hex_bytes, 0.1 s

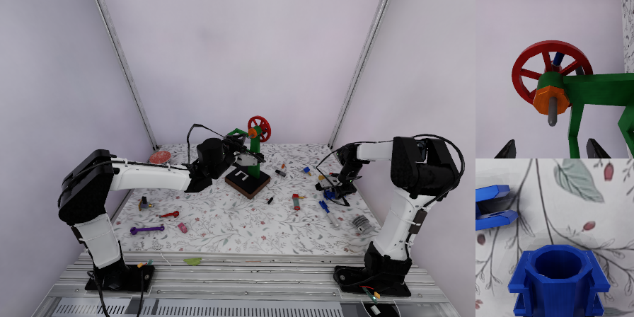R 443 642 504, -3 100 -1, 0 1 100, 30. L 16 367 546, 55 -2 84, 1 100 1, 55. Camera 666, -1 64 77, 100 2 0

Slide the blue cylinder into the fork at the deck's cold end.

89E8177FE7C588D83DFFF8008008008008008006A1
